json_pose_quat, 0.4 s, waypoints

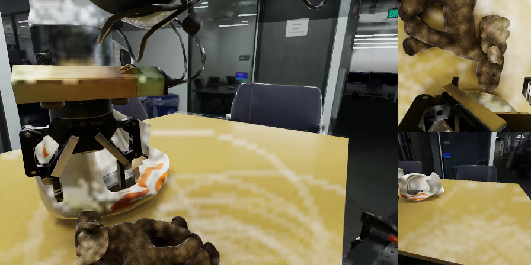R 369 490 98, 2 -2 -100, 6 100 -2, 75. Camera 21 543 275, 80 -54 -26, -55 -83 3
{"arm": {"position": [0.369, 0.490, 0.098], "rotation": [0.009, 0.032, 0.999, -0.011], "gripper": 0.075}}

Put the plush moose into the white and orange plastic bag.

{"arm": {"position": [0.371, 0.503, 0.095], "rotation": [0.001, 0.038, 0.999, 0.000], "gripper": 0.074}}
